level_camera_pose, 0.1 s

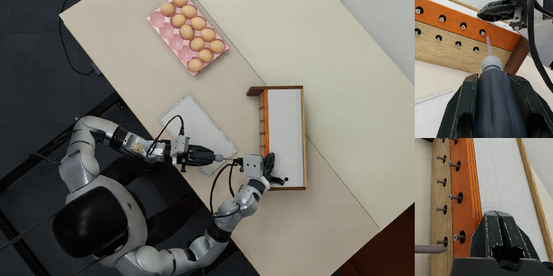R 182 1091 -11, 47 49 74, 81 -57 -13, 0. L 7 1121 -13, 100 -1 -10, -9 -35 -93, 26. Camera 1221, 0 100 4, 100 0 0
R546773247547549574581443487000 L502780247600499490491465407026

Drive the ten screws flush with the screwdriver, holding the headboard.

R544777247544553572584446488000 L502780248600499491494420441000
